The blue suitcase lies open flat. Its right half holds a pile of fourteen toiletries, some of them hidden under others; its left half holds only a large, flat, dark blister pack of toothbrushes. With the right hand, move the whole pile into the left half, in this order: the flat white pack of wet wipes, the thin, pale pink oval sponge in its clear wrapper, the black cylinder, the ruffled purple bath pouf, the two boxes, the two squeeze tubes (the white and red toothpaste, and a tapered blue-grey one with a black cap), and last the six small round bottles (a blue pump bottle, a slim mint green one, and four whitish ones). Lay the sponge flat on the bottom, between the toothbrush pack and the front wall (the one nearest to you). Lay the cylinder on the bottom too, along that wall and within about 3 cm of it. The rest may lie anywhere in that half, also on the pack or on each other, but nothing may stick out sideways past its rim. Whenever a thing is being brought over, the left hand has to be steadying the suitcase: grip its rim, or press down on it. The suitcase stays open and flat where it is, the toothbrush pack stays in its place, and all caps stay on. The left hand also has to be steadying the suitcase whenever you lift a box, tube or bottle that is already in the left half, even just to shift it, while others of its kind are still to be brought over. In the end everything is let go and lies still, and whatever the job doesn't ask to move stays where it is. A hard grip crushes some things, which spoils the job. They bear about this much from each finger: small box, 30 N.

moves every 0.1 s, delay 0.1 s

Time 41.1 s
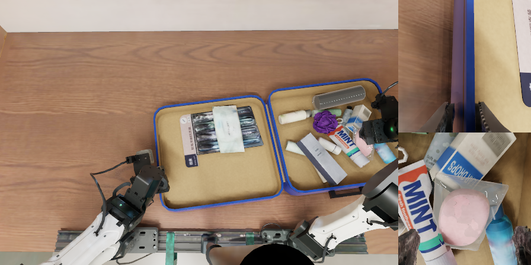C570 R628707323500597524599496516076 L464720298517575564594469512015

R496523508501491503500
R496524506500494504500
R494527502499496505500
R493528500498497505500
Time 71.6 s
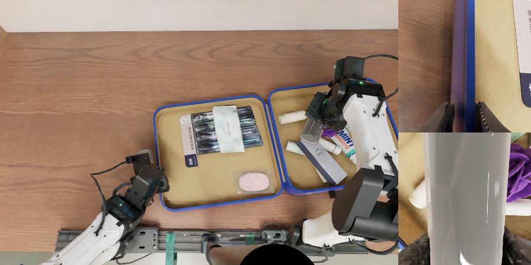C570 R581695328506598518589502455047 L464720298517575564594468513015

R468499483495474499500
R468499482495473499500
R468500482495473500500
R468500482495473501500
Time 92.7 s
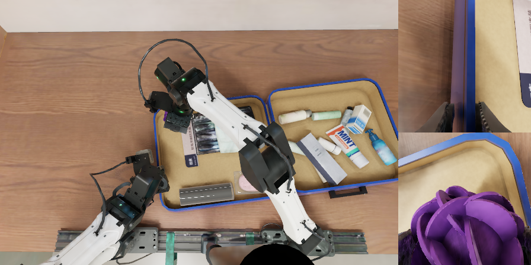C570 R477709334479598503522502598078 L464720298517575564594468513015

R492511506502501500500
R493509506
R496513503500501499500
R497516501
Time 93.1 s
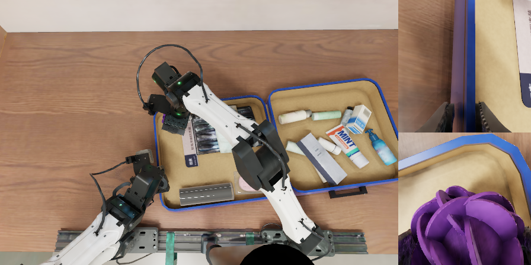C570 R476713336479598505522500597078 L464720298517575564594468513015

R497512500
R497508501
R496507502
R496508501500500499500
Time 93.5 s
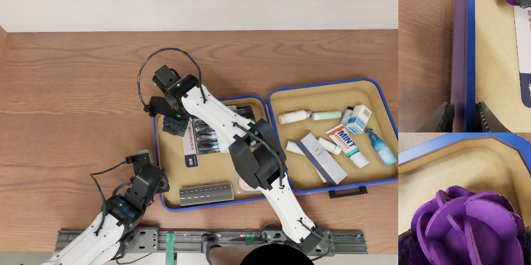C570 R476716336479598504523501597078 L464720298517575564594468513015

R497508500
R497508501
R496505502
R496504502
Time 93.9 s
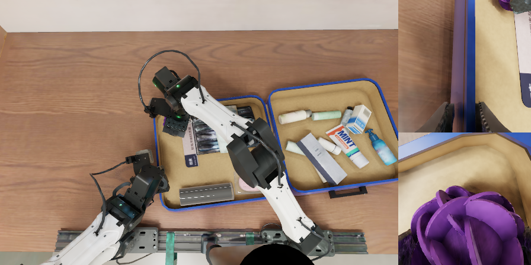C570 R476718336480598503523502597078 L464720298517575564594468513015

R496504502
R496504502
R496504502
R496504502
R496504502
R496504502
R496504501
R497504501
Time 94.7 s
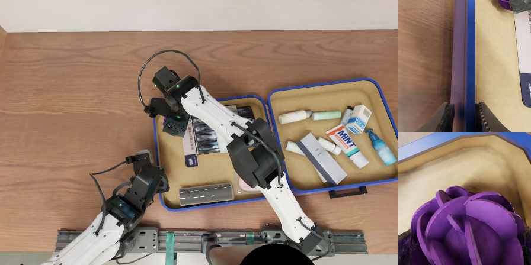C570 R476718336480598503523502597078 L464720298517575564594468513015

R497504501500500499514
R496503501500500499509
R497502501
R496490502
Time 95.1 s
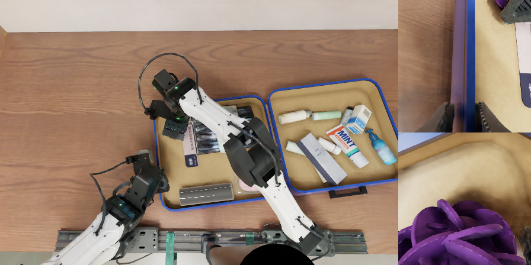C570 R476723335483599501523503597087 L464720298517575564594468513015

R496484504503500503500
R497486503503500503500
R499487502
R498481503503500503500
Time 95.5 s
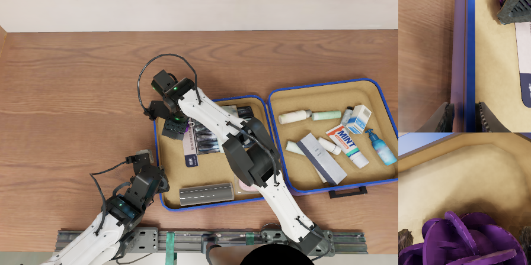C570 R475723336483598502523502597087 L464720298517575564594468513015

R498475503504500504500
R497465504505500505500
R497458504505500505500
R497446504506500506494
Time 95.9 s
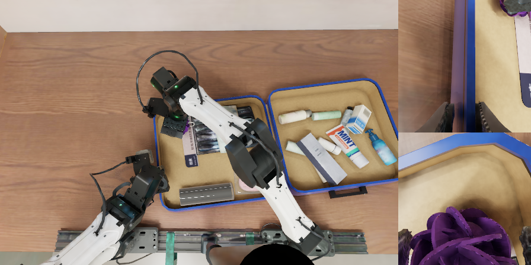C570 R475716336480598505523500597087 L464720298517575564594468513015

R495436507508501508494
R513435498506503507489
R533440489503505504489
R546461482499507501490
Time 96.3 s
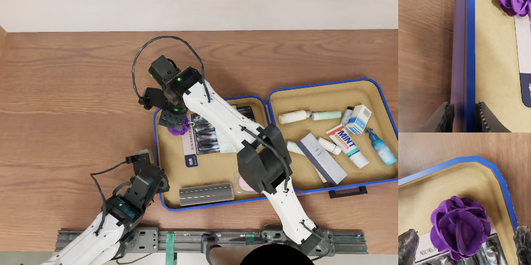C570 R476696335474596512524495597072 L464720298517575564594468513015

R551484484497508499495
R550502485495509497500
R536509488495506498500
R536507490497506499500
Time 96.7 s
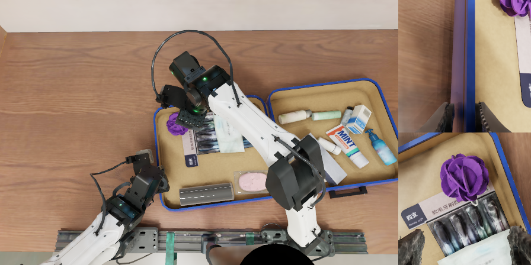C570 R491691330476596512531496595068 L464720298517575564594468513015

R540503490498507500500
R545501489498508500500
R546500490499508501500
R545502489499508501500
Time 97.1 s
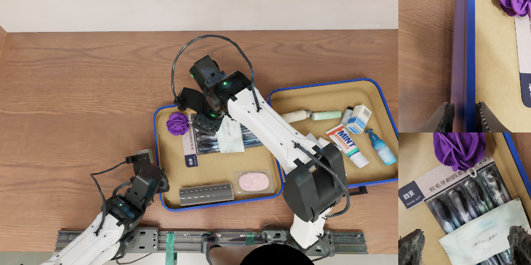C570 R503690328477596514539496592068 L464720298517575564594468513015

R545504488498508501500
R544505487498507501500
R544506486498507501500
R544506485498506501500
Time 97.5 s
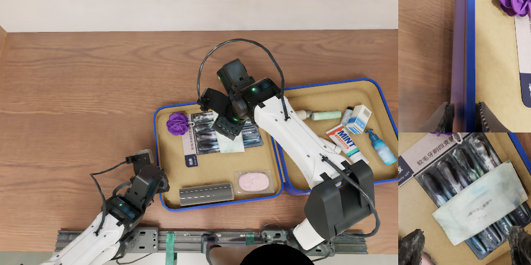C570 R518690325479596517549496587068 L464720298517575564594468513015

R544506485498505501500
R543506485498505502500
R542507485498505502500
R527507488497502502500
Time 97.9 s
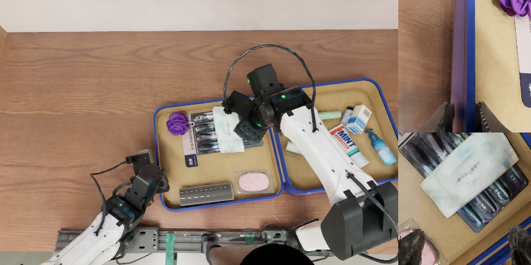C570 R533689322480596519557495582068 L464720298517575564594468513015

R527507487497502502500
R532509484496502502500
R541509481496504501500
R527507485497502501500
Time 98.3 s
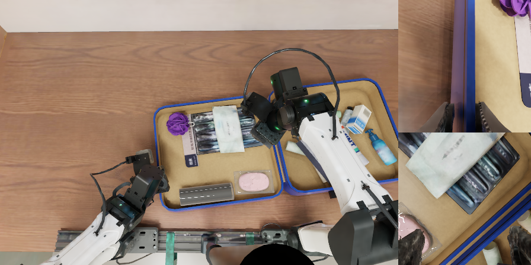C570 R544689320481596521563495578068 L464720298517575564594468513015

R526508484497501501500
R531509483496502502500
R540510480496504502500
R526509484497502502500
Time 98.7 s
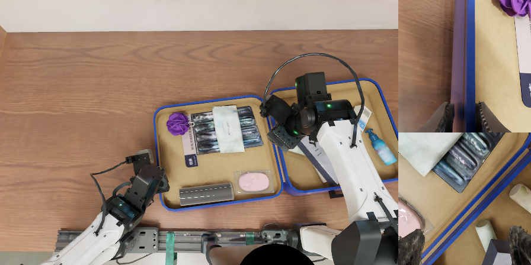C570 R555688317483596522568495573068 L464720298517575564594468513015

R525509483497501502500
R529509482496502503500
R537509480496503503500
R524509484497501503500
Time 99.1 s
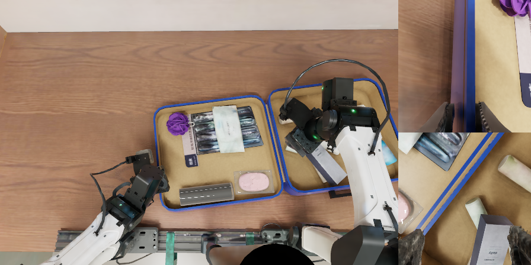C570 R567688314485596522573496568068 L464720298517575564594468513015

R522509484497500503500
R525509483497501503500
R529509482497502503500
R522509485498501503500
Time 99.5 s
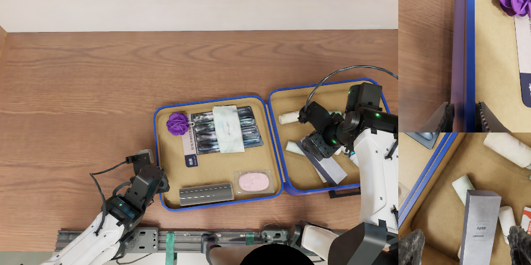C570 R578689310487597522577496564068 L464720298517575564594468513015

R516509486498500504500
R512508487498499505500
R510509488497499505500
R508508490498499504500
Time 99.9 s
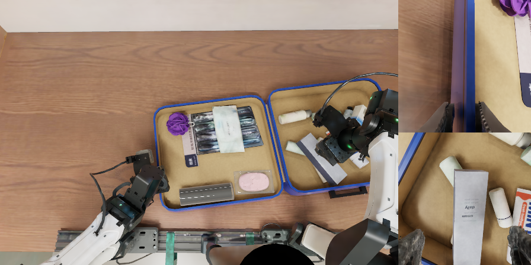C570 R585689307487597522579496562068 L464720298517575564594468512015

R506508492498499504500
R502508494498499505500
R501508494497499505500
R502508494497499505500
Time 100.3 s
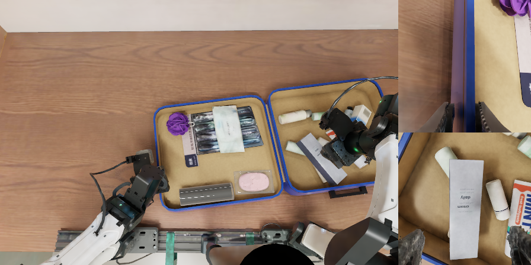C570 R587689306487597522579496561068 L464720298517575564594468512015

R504508495498500505500
R505507496498500505500
R502506497498500505500
R500506498499499504500
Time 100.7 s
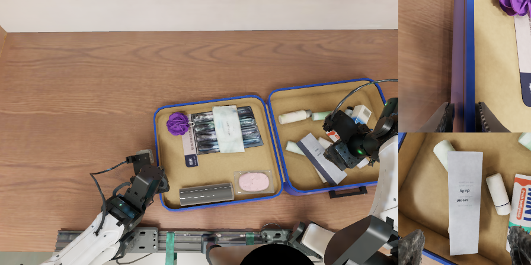C570 R589689304487597521580498560068 L464720298517575564594469512015

R499505500499499504500
R498505500499499504500
R498505500499499504500
R498505500499499504500
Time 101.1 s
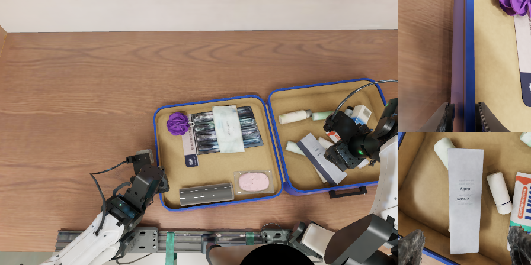C570 R589690304486597521580499560068 L464720298517575564594469512015

R498504500500499503500
R499502500
hold
R499502499
